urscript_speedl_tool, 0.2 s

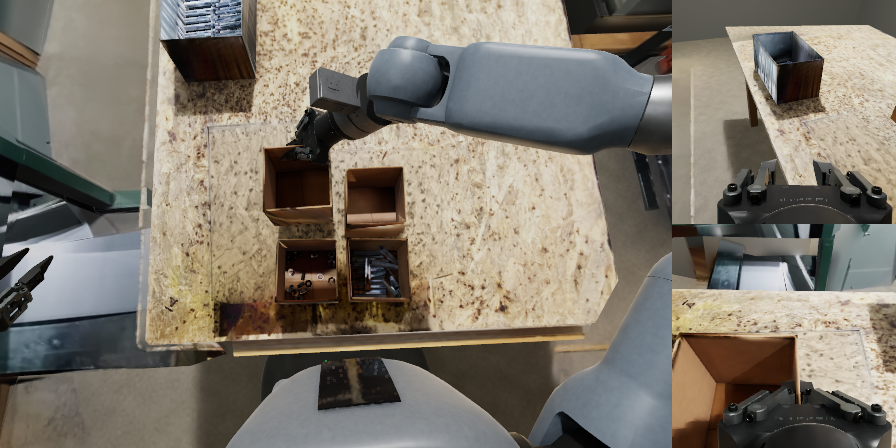R -93 687 279, -61 79 -3, -6 -1 100, 3. L -449 603 86, 25 57 78, 96 -2 -29, 39. Camera 861, 0 98 22, 100 0 0

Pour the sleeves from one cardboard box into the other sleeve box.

speedl(in_tool([-0.172, -0.016, 0.177, -0.03, 0.03, 0.01]), a=5) # right
rq_move(253) # right
speedl(in_tool([0.000, 0.000, 0.000, 0.00, 0.00, 0.00]), a=5) # left
rq_move(156) # left
